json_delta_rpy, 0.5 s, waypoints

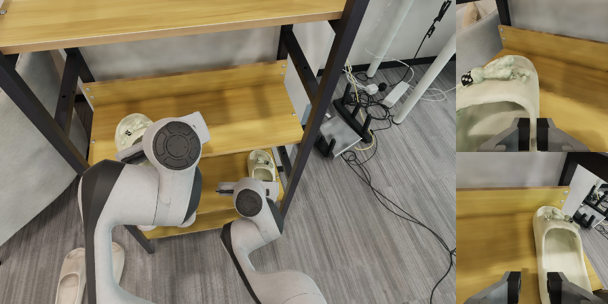R 456 -148 414, 58 -17 -80, -19 -98 6, 25. L 424 92 774, 62 20 -76, 34 -94 3, 6. Camera -1 7 1328, 55 -10 -83, -17 -98 0

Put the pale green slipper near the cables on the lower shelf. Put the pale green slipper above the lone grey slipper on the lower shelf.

{"right": {"position": {"x": -105.9, "y": -77.2, "z": 46.9}, "rotation": {"roll": 2.4, "pitch": 12.2, "yaw": -2.0}, "grip": 1.00}, "left": {"position": {"x": -126.0, "y": -63.5, "z": -27.6}, "rotation": {"roll": 1.9, "pitch": -0.6, "yaw": -1.8}, "grip": 0.00}}
